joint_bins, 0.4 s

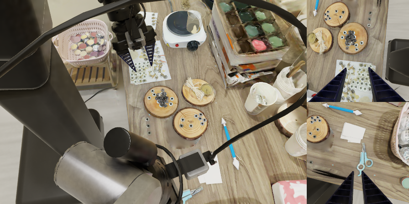R joints 21 -89 10 -136 -44 44 -51, 257 -337 105, 41 12 -90, 26 -97 -1, 18. L joints -9 32 -39 -132 28 78 117, 237 21 78, 21 -49 -85, -98 -15 -16, 49. Camera 201 -418 682, 7 46 -88, 99 -15 0

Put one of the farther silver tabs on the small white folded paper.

130 127 127 128 128 127 128 49 60 91 104 188 161 163 162 79
